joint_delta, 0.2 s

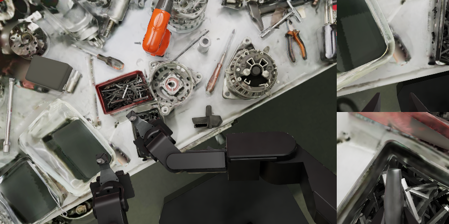R joints -49 -9 77 -56 -55 -48 54, 509 121 45, 40 11 -91, 27 -96 1, 16. L joints 60 -54 -81 111 75 41 -59, 434 254 160, 33 -9 -94, -25 -97 0, 25. Camera 455 74 1212, 6 -3 -100, -48 -88 0

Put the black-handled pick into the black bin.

R497502501495501500503511 L500500500500500500500501
